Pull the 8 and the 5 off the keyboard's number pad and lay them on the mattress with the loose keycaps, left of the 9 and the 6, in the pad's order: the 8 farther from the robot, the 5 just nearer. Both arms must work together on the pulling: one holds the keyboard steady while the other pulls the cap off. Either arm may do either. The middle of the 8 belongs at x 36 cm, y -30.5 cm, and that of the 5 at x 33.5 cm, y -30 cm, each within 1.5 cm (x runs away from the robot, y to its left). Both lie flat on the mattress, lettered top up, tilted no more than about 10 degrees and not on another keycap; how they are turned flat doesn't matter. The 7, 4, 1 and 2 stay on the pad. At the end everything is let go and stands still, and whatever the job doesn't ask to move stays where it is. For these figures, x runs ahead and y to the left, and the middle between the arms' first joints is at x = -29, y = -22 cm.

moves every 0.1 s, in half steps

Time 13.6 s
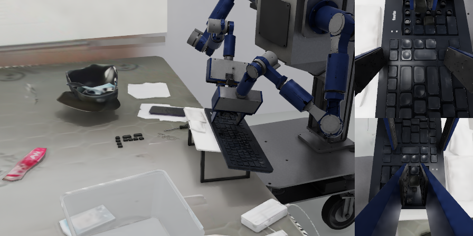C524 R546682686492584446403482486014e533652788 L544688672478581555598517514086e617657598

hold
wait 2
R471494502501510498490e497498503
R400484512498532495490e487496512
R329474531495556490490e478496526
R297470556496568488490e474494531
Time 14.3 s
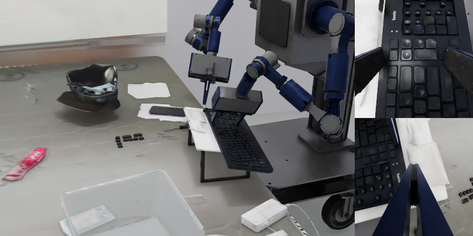C524 R521677690482583447402488516000e531651790 L544688672478581555598517514086e617657598

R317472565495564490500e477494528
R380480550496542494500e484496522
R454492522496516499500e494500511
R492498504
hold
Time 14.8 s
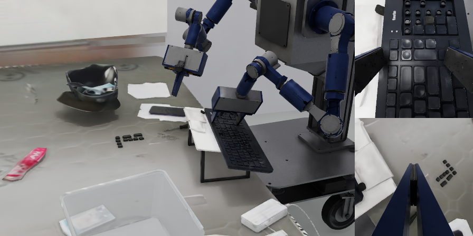C524 R498674699471583452409492541000e527650794 L544688672478581555598517514086e617657598

hold
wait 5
R509504499506510489526
R518506496510520478526
R522506493509522476510
R524506494509522476500
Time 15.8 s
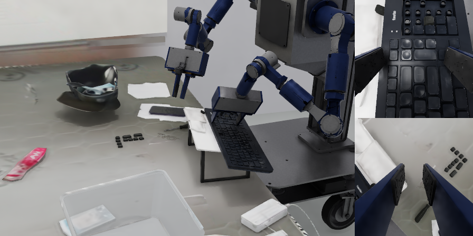C524 R503676698479589461415503553026e529648786 L544688672478581555598517514086e617657598

R524504494509522476500
R522504493509522476500
R523506496509524476500
R523506496509524476500
R524504494509522476500
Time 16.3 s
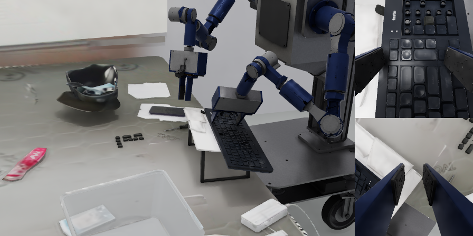C524 R509678697493596472432516572026e532642775 L544688672478581555598517514086e617657598

R524506494511522476500
R522504493511522476500
R522504493509522476500
R524504494509522476500
R524504494509524476500
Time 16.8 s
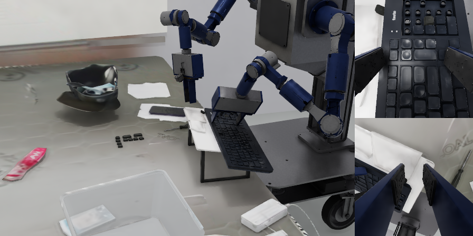C524 R515679695511598481454522586026e534636767 L544688672478581555598517514086e617657598

R524504494509524476500
R521504495508520477500
R512502496505512487500
R512502496504512489500
R516504497506516483500
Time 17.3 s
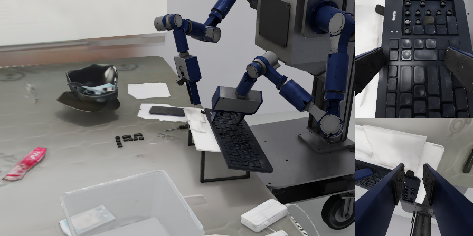C524 R519680694525596484473522594026e535631763 L544688672478581555598517514086e617657598

R514504497505514485500
R512502496505512487500
R514502497505512485500
R511502498505512487500
R510502497506510489500
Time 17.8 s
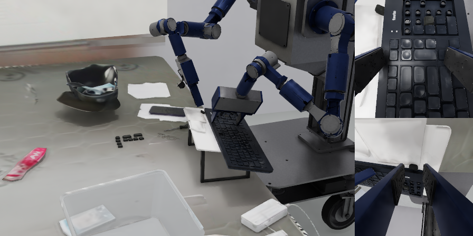C524 R523681694536592486488520597026e534628761 L544688672478581555598517514086e617657598

R510502497503508491500
R510500497503508491500
R509502499503510491500
R507502498503510491500
R510502497503508491500
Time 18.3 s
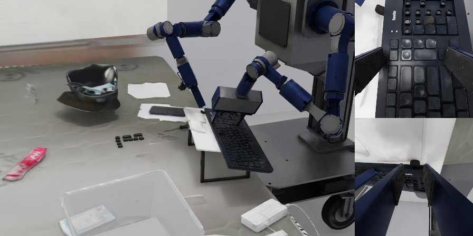C524 R525682693542589486498517599026e534625760 L544688672478581555598517514086e617657598

R507502498502504494500
R504502499502506494500
R507502498503510491500
R510502497503508491500
R508502496503508491500
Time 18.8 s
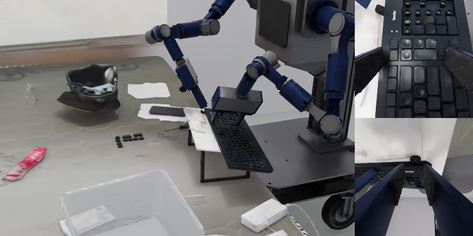C524 R527682692548586485506514599026e533623760 L544688672478581555598517514086e617657598

R507502498503510491500
R504500499502506494500
hold
hold
hold
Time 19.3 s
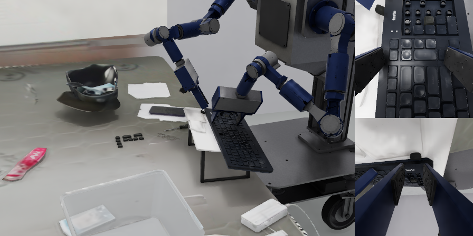C524 R528682692550585484510512599026e533623760 L544688672478581555598517514086e617657598

hold
R497502501
R495506502
R495506502
R495506502
R497504501
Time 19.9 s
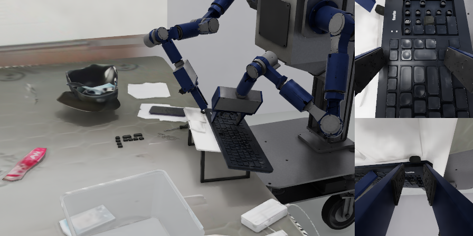C524 R527683692551585484511512599026e532622760 L544688672478581555598517514086e617657598

R498504499
R498508499
R497508501
R499506502
R500506500
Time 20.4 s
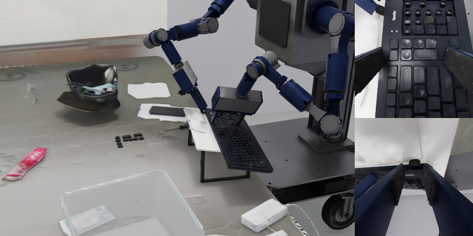C524 R527685692551585484511512599026e532622760 L544688672478581555598517514086e617657598

R500508500
hold
hold
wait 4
R502502501
R504504501
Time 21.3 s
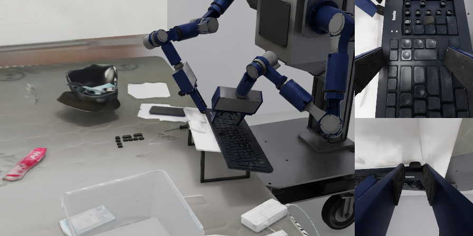C524 R526685692550585484511513599026e532622760 L544688672478581555598517514086e617657598

R502502501500500500474
R503502499500500500474
hold
hold
hold
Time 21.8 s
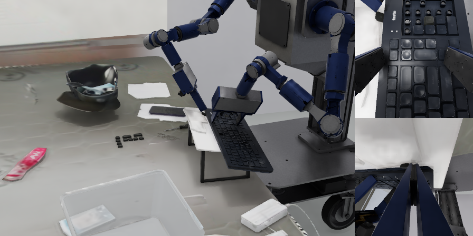C524 R526686692550585483511513599000e532622760 L544688672478581555598517514086e617657598

hold
hold
hold
hold
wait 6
R496490501501498509500
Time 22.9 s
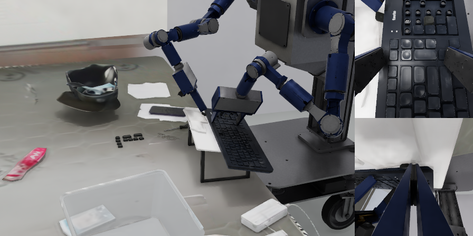C524 R526685692549586484510513599000e533623760 L544688672478581555598517514086e617657598

R493478502502496518500
R496486499503494527527
R498498495504494531527
R500502494504494531511
R500500494503494533500
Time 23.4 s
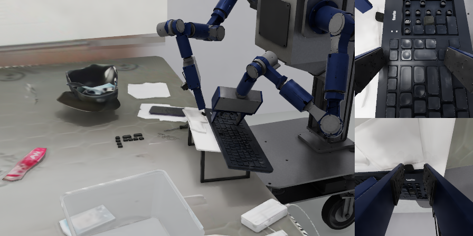C524 R525683691525596488502512599027e539630759 L544688672478581555598517514086e617657598

R500500494503494533500
R500500494504494531500
R498500493504494531500
R498500493504492531500
R498500493504492531500
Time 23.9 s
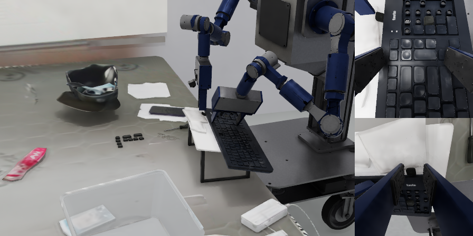C524 R525683690496600493493507600027e545634759 L544688672478581555598517514086e617657598

R498500493503494533500
R498500493503494533500
R496500492504494531500
R498500495502496518500
hold
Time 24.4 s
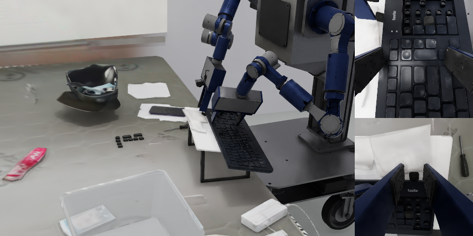C524 R524683688473596494487502599027e548636758 L544688672478581555598517514086e617657598

hold
hold
R500504500
R500508500
R500510500
R500508500
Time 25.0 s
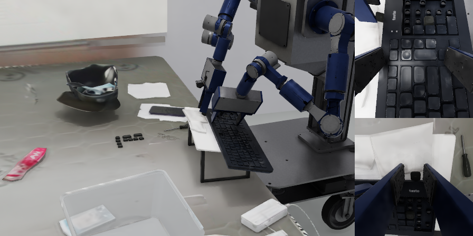C524 R524684688473596494487503599027e549637758 L544688672478581555598517514086e617657598

R502508501
R499506502
R499506502
R500508500
R500508500
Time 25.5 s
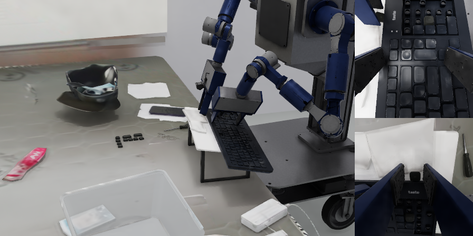C524 R525686688473596494487503599027e549638759 L544688672478581555598517514086e617657598

R500504500
hold
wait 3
R497504501
R497508503
R497508503
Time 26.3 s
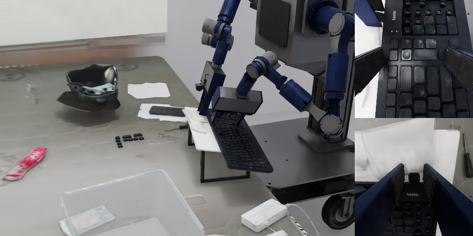C524 R524688688473596494487503599027e549638759 L544688672478581555598517514086e617657598

R499506502
R500502500500500500473
R500500500500500500473
R500500500500500500485
R500500500500500500485
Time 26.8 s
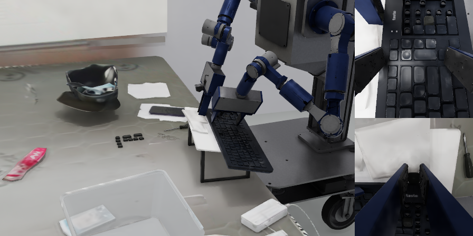C524 R524688689473596494487503599015e549639760 L544688672478581555598517514086e617657598

R500500500500500500485
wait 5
R498494499
R496490499
R494482500500504500490
R493476502498508499490
R491486507496520499490
R491498514495532496490
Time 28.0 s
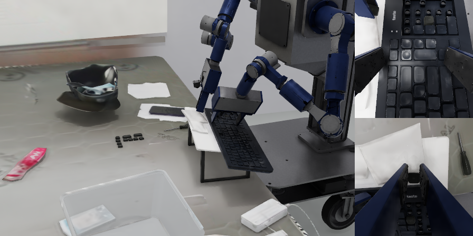C524 R522685690473596495499505600015e548638759 L544688672478581555598517514086e617657598

R493500514493536495490
R491500514492536497490
R491500514495534496490
R493500512495532496490
R497500508496520499490
